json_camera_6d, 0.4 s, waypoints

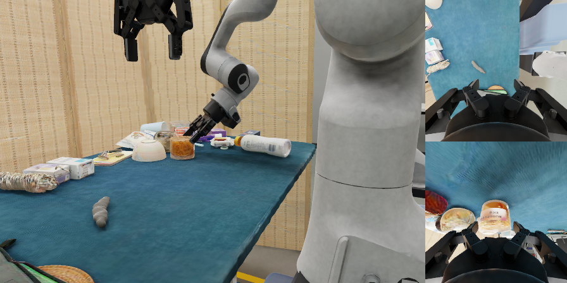R -84 -10 1099, -69 72 -9, 32 19 -93, 85. L -100 -142 526, 0 98 19, 87 9 -49, 85. Camera 270, 0 -98 -20
{"right": {"position": [-0.084, -0.010, 1.099], "rotation": [0.649, 0.667, 0.365, 0.322, 0.193, -0.927], "gripper": 0.085}, "left": {"position": [-0.100, -0.142, 0.526], "rotation": [0.502, -0.169, 0.849, 0.865, 0.092, -0.493], "gripper": 0.085}}

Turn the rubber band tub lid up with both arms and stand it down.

{"right": {"position": [-0.100, -0.004, 1.096], "rotation": [0.656, 0.664, 0.359, 0.318, 0.188, -0.929], "gripper": 0.085}, "left": {"position": [-0.100, -0.142, 0.526], "rotation": [0.502, -0.169, 0.849, 0.865, 0.092, -0.493], "gripper": 0.085}}
